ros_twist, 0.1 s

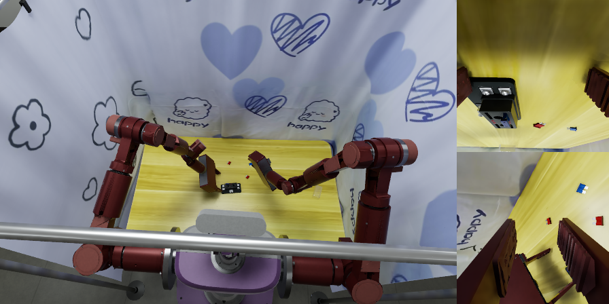R 465 -88 191, 67 37 -64, -43 -52 -74, 31. L 433 69 16, 7 -44 -89, 98 17 -1, 91. Camera -119 4 1270, 50 2 -86, 7 -100 2

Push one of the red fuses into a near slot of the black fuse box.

right_twist: {linear: {x: 0.003, y: -0.012, z: -0.025}, angular: {x: -0.02, y: 0.11, z: -0.08}}
right_gripper: {position: 0.032}
left_twist: {linear: {x: 0.000, y: 0.000, z: 0.000}, angular: {x: 0.00, y: 0.00, z: 0.00}}
left_gripper: {position: 0.092}
